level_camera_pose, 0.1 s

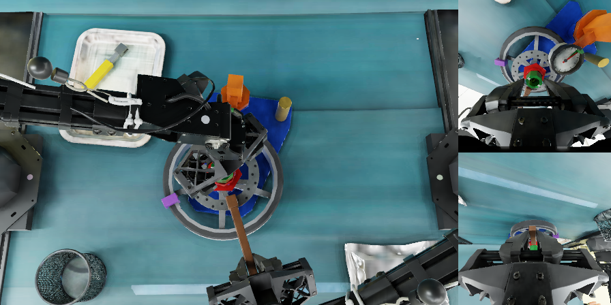R 29 677 11, -16 86 48, -96 -2 -27, 13. L -17 662 164, 0 100 0, 77 0 64, 49. Camera 775, -1 96 28, 100 1 0
R507669253484586548404498473013 L496666291500600500577500564049

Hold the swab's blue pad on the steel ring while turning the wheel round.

R507669253484586548404498473000 L496666291500600500577500564038
